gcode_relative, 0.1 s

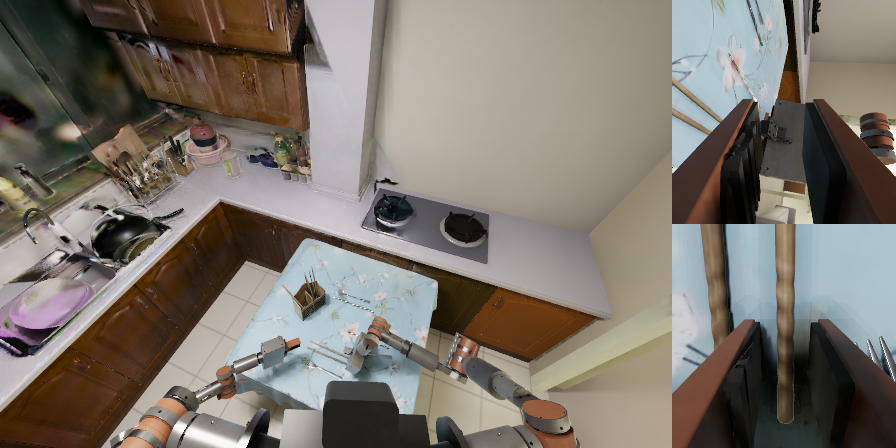R 351 -21 18, 9 22 -97, 93 -36 0, 19. L 360 213 152, 48 -85 -21, 10 -18 98, 17. Camera -71 32 1318, 69 3 -72, 3 -100 0

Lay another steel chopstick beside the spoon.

T1 G91 G1 X0.0 Y0.0 Z0.0 A0.0 B0.0 C0.0 S23.1
T2 G91 G1 X0.0 Y0.0 Z0.0 A0.0 B0.0 C0.0 S16.2
